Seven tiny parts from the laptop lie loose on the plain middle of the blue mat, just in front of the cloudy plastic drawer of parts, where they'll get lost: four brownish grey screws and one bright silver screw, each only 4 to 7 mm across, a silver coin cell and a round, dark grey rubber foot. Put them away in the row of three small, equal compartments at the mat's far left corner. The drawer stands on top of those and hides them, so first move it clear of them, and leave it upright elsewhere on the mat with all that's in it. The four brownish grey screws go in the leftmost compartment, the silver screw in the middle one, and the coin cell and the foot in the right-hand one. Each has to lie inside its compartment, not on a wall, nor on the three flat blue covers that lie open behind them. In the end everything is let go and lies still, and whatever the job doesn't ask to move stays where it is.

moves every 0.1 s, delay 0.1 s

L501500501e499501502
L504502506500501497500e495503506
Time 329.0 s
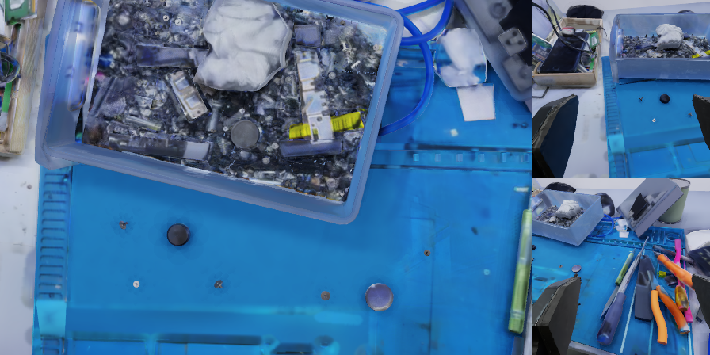C589 R553590204476528593597504524080e542565121 L465594223517529594598500483080e456578133

L509504512499503495500e490507514
L513507517497504492500e484510522
L516510520495505492500e481510529
L517512523493506492500e478509535
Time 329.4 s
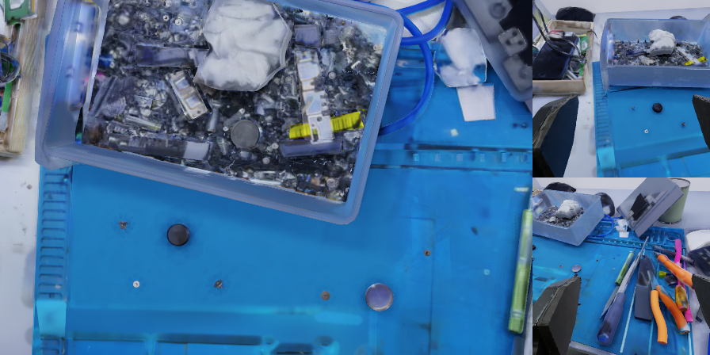C589 R553590204476528593597504524080e542565121 L469594227522528593598494479080e453580139

L517513526490506494500e476507542
L514514527488506496500e476503546
L510514527487505499500e476498549
L504512527487504502500e477492549
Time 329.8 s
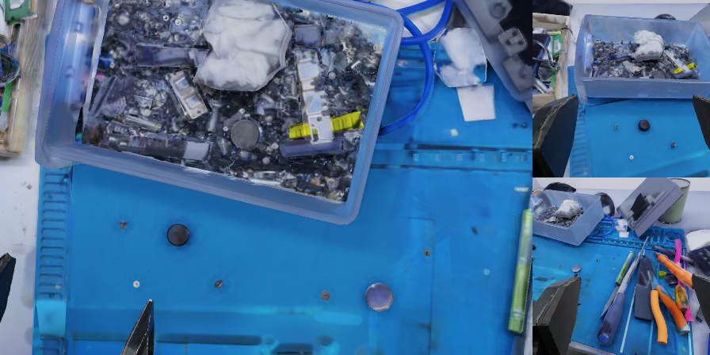C589 R553590204476528593597504524080e542565121 L475597238531534589595487472080e444582154

L497508527487502505500e479486548
L490504525487500507500e481482545
L484498523488498508500e483478541
L479493522490496509500e486476536
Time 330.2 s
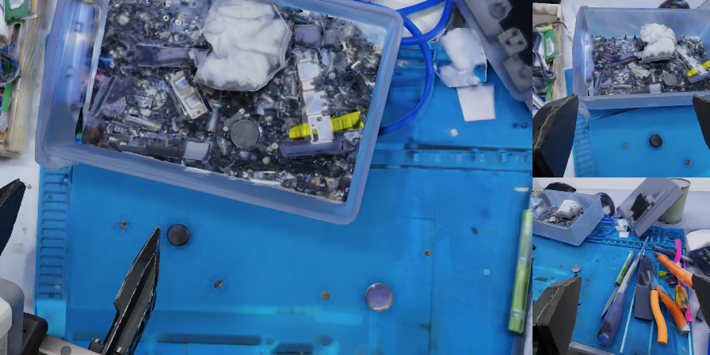C589 R553590204476528593597504524080e542565121 L474598247531548582595491470080e437577170

L476489520492495508500e488476530
L478489516493494507500e491479523
L480488513496495505500e493482517
L485489510498496503500e496488511
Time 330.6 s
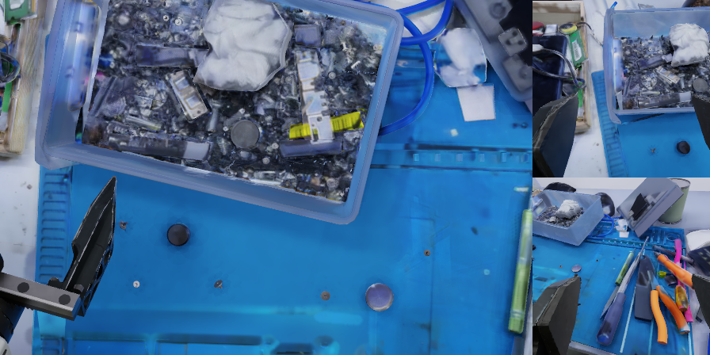C589 R553590204476528593597504524080e542565121 L468595253523559578596498474080e433570180

L489491507500497502500e497493505
L493491506
L493491506502498500500
L494490507502498500500
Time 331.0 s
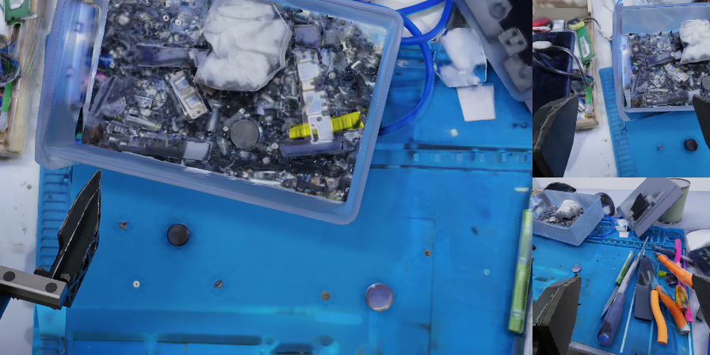C589 R553590204476528593597504524080e542565121 L467596253520561576597499475080e432568182

L494490507503498500500
L494490507503498500500
L495492505502498500500
L496494504
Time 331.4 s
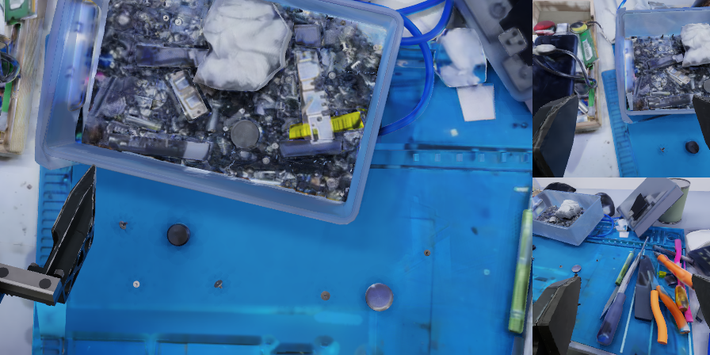C589 R553590204476528593597504524080e542565121 L466594254520561577597500475080e432567183

L497497502
hold
hold
hold
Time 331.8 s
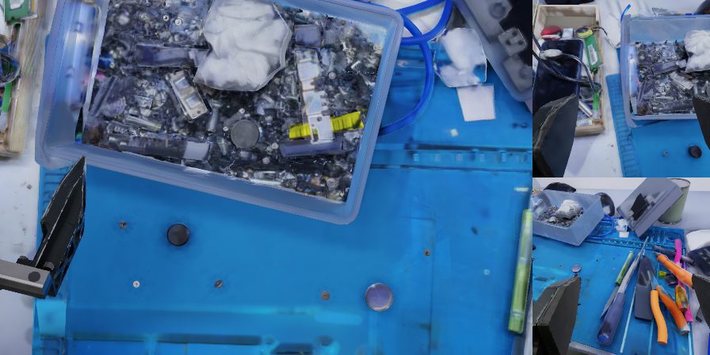C589 R553590204476528593597504524080e542565121 L465593255519560578597500476080e432567183

hold
L502508509498500500460
L504516518495499501460
L507524526493499502470
L506531526491500503490
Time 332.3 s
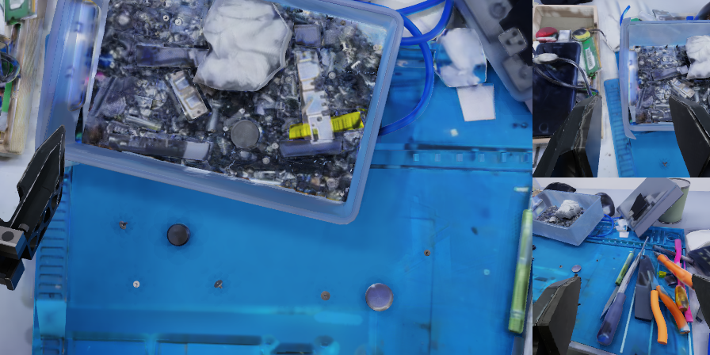C589 R553590204476528593597504524080e542565121 L467595260519562576597498477043e435567187

L503530523492500504500
L500529517494499504500
L501524513496500503500
L501520510497500502500
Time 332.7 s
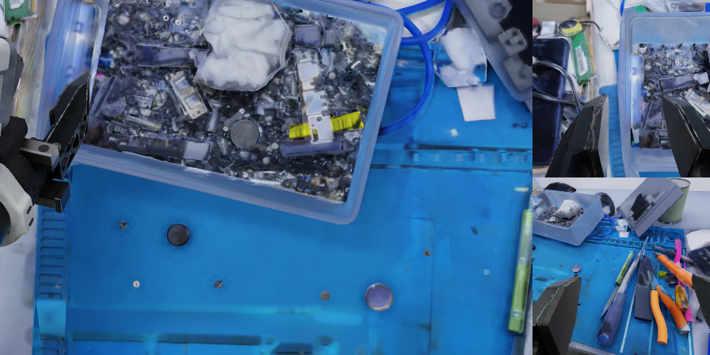C589 R553590204476528593597504524080e542565121 L468604267517569571598498478037e442566195

L502515509
L502510506
L502507505
L503506504
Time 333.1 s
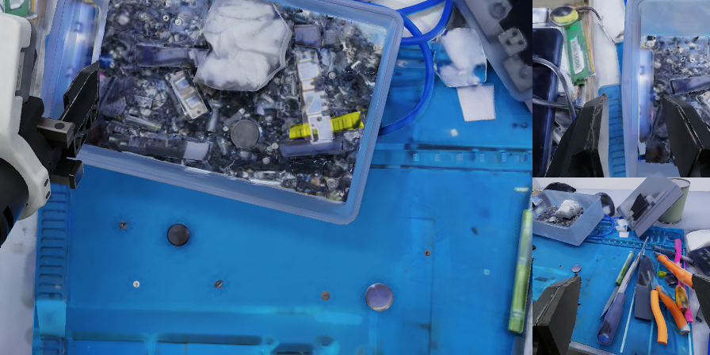C589 R553590204476528593597504524080e542565121 L468610269516571569598498479037e445566197

L505507504
L505507504
L504506504
L504505503
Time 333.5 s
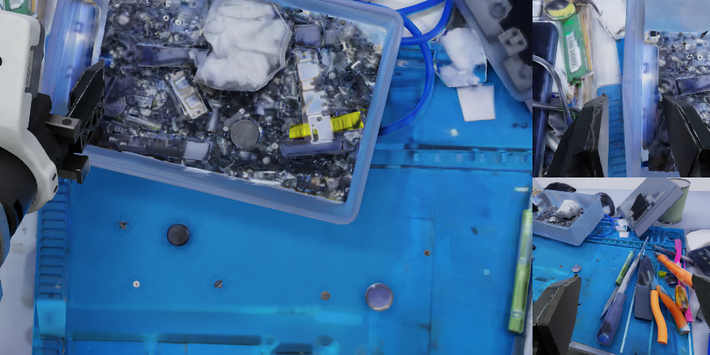C589 R553590204476528593597504524080e542565121 L468613270516571569598498480037e447567197

L504502503501502502463
L505499503501502502463
L501498502501501502477
L501498502501501502477
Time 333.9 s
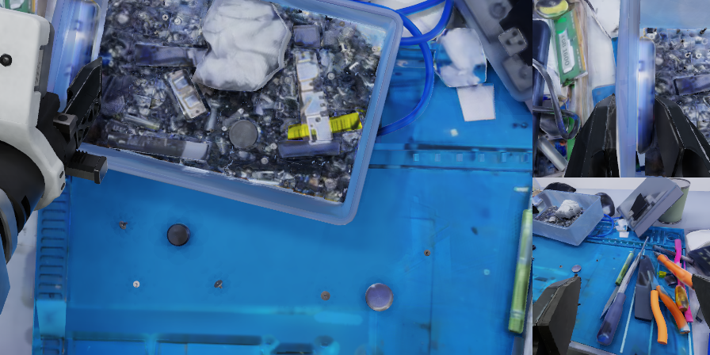C589 R553590204476528593597504524080e542565121 L469614270517571569598498478024e448567198

L502498502501501502477
L501498502
L501499502
L501499501
hold
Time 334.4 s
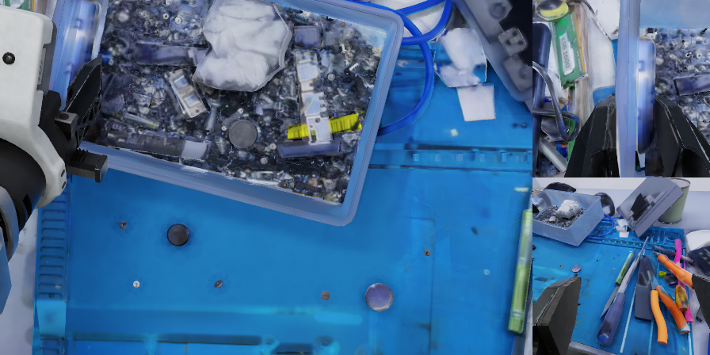C589 R553590204476528593597504524080e542565121 L469614271516571569598499478024e448567198

hold
L501489499
L501478497
L500474484499499499490
L502474473500499496490
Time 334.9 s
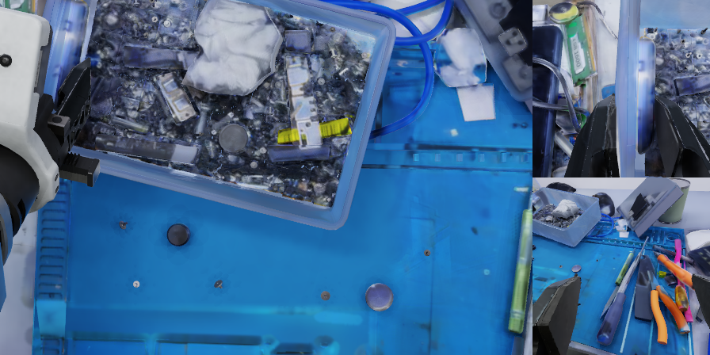C589 R553590204476528593597504524080e542565121 L466611269511572568598505479023e446567197

L507478477501500494490
L509482475501500494490
L505486472501498495490
L501491465500498496490
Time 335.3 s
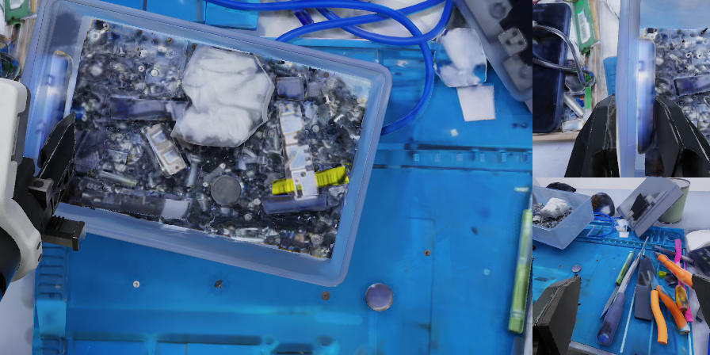C589 R553590204476528593597504524080e542565121 L466608259510574567598504481023e440569190

L503490465501498495490
L503488465502498495490
L502489465502498495490
L502490465501498496490
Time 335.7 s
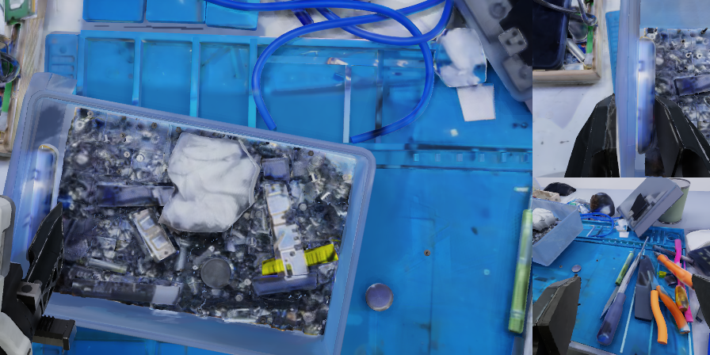C589 R553590204476528593597504524080e542565121 L464608245507575566599504485023e435572180

L502490465501497495490
L501491465501497496490
L500493463501497496490
L500493463501498496490
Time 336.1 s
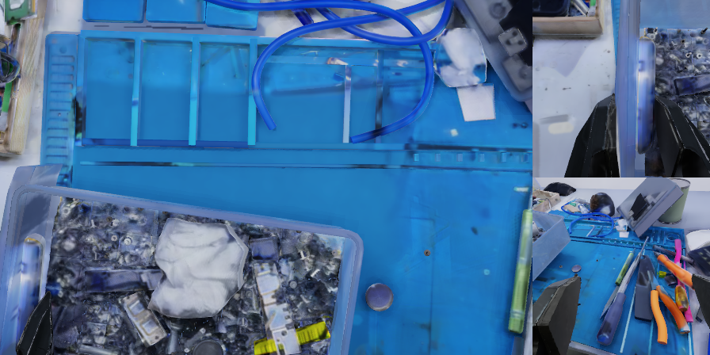C589 R553590204476528593597504524080e542565121 L462608231504576565599504489023e432573169

L501493464501498496490
L501495464500498496490
L501498466500497497490
L500499470501498498490
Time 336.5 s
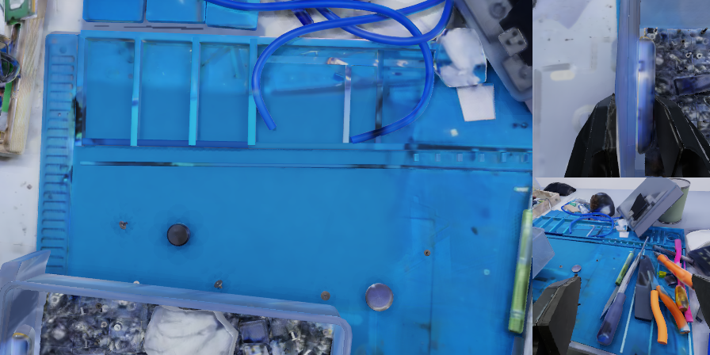C589 R553590204476528593597504524080e542565121 L461608217503578563600502492023e430571156

L502498482502499497490
L504502489502500497490
L504508492501500497490
L504512490
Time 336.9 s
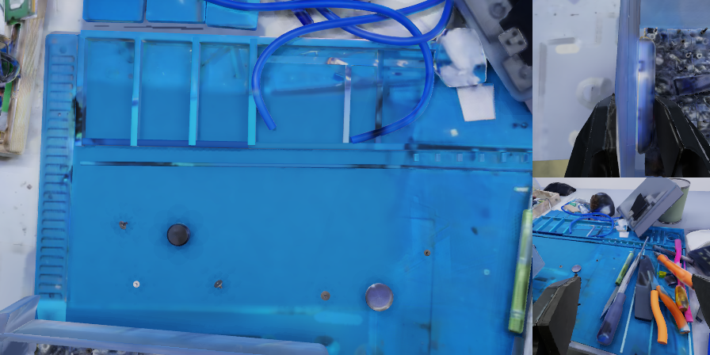C589 R553590204476528593597504524080e542565121 L460608211502577564600503495023e430569148

L505513490499500497490
L504508493499500497490
L505507494499500497490e498496496
L505507494499501497490
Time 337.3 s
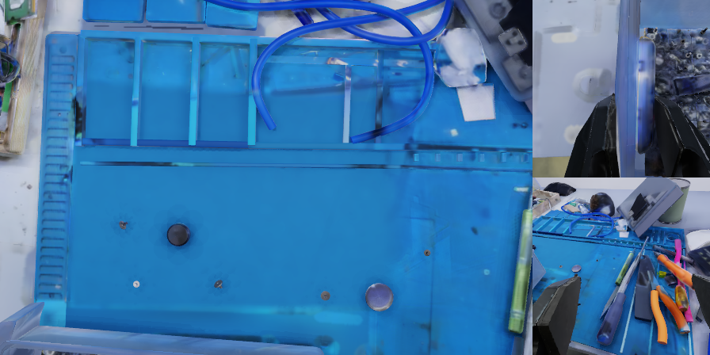C589 R553590204476528593597504524080e542565121 L460612209501576565600503495023e431569145

L505509494499500497490
L505509494499500496490
L505509494499500497490
L505506494499501497515
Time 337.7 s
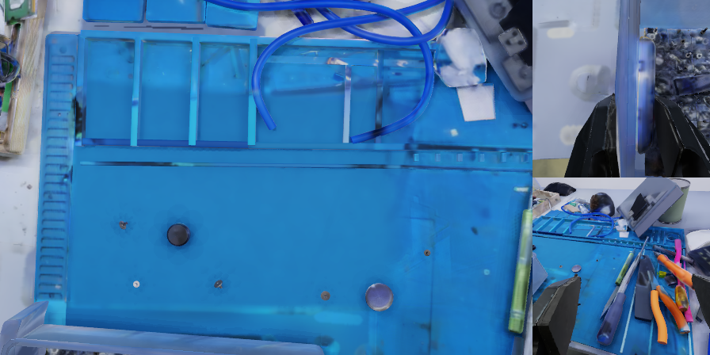C589 R553590204476528593597504524080e542565121 L459614209501576565600503495023e431569145

L505504494499501497515
L505502494498501497512
L503505491497501498500
L503505491496501498500
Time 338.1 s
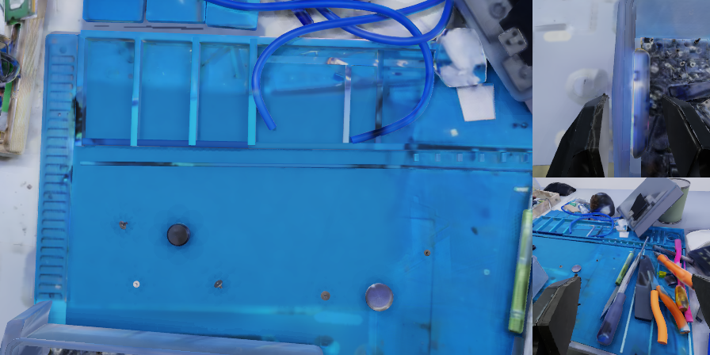C589 R553590204476528593597504524080e542565121 L460614210502575567600501495036e431569145

L503505491496501498500
L502504493497500499500
L501502495
L501501497
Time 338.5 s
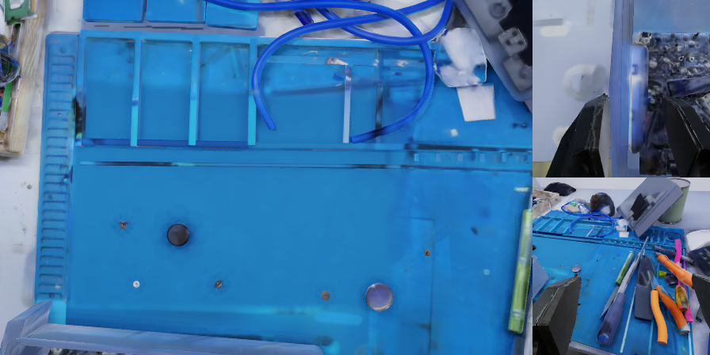C589 R553590204476528593597504524080e542565121 L460615209503576565600501495036e431569145

L501500498
hold
hold
hold
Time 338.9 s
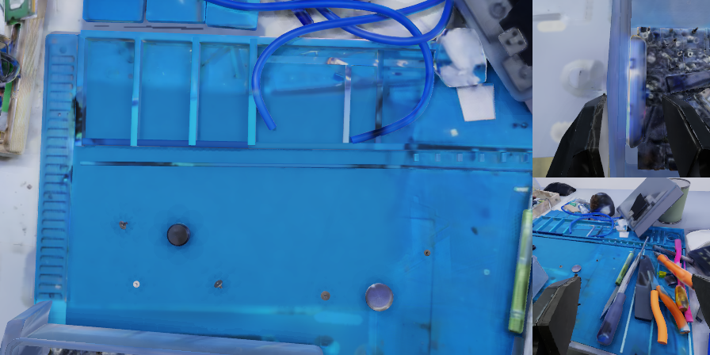C589 R553590204476528593597504524080e542565121 L461615208504576565600500495036e431569145

hold
L500488509
L501476517
L504464528
L506459533
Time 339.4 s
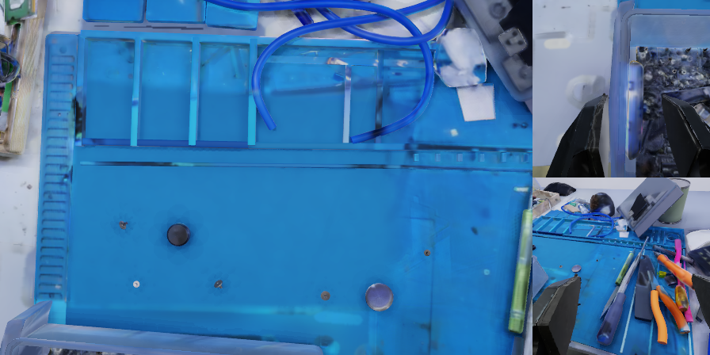C589 R553590204476528593597504524080e542565121 L461610212503576565600500495036e430570150

L512474533496502500500
L516494529493502500500
L518507529492501500500
L512509519494500501500
